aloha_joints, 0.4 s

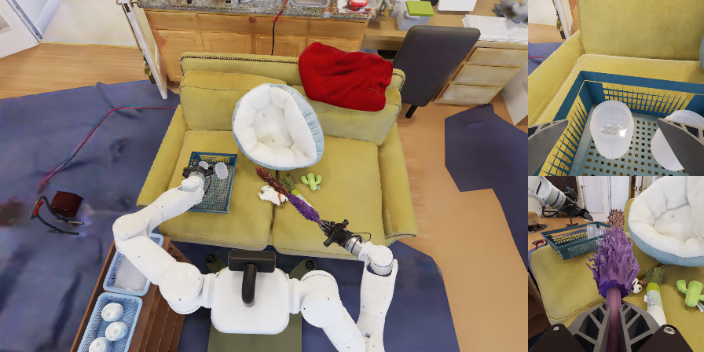R joints -130 -57 130 -114 26 13 68, 338 -264 207, 61 69 -38, 75 -66 0, 6. L joints 13 -34 16 -87 -108 3 36, 637 332 138, 78 11 -61, 15 -99 0, 86. Camera -109 -45 1403, 49 3 -87, 6 -100 0
[0.234, -0.585, 0.279, -1.516, -1.876, 0.050, 0.628, 0.99, -2.266, -0.997, 2.274, -1.993, 0.458, 0.231, 1.189, 0.06]

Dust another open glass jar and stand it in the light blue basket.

[0.252, -0.606, 0.284, -1.467, -1.871, 0.041, 0.593, 1.00, -2.269, -0.997, 2.279, -1.995, 0.463, 0.232, 1.193, 0.00]
